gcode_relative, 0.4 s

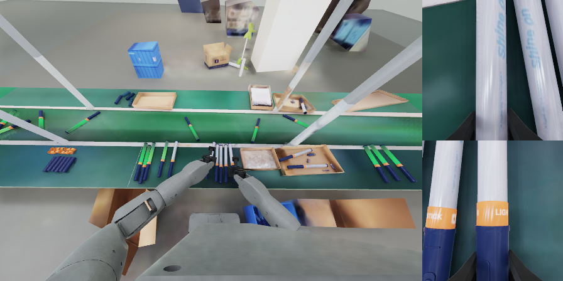R 459 -124 32, 49 1 -87, 2 -100 0, 26. L 543 49 33, 48 -11 -87, -21 -98 0, 26. Base. Head 0 57. Camera 158 59 914, 54 -1 -84, 0 -100 2

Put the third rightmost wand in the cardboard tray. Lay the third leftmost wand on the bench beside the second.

T1 G91 G1 X-1.7 Y-0.3 Z3.9 A-0.2 B0.4 C0.0 S10.0
T2 G91 G1 X-2.4 Y1.6 Z4.8 A0.3 B0.7 C-0.1 S9.7
